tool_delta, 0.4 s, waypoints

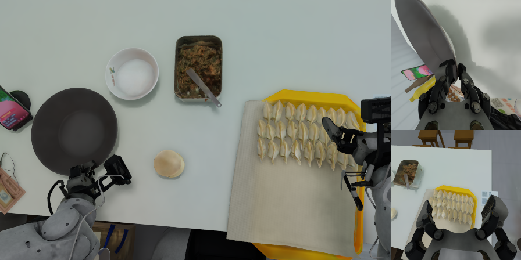R 264 649 138, -10 55 83, 99 3 10, 120. L -359 813 40, -24 77 59, 27 64 -72, 7. Camera 859, -9 98 17, 100 9 0

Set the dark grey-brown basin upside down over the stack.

L517484420481509477493
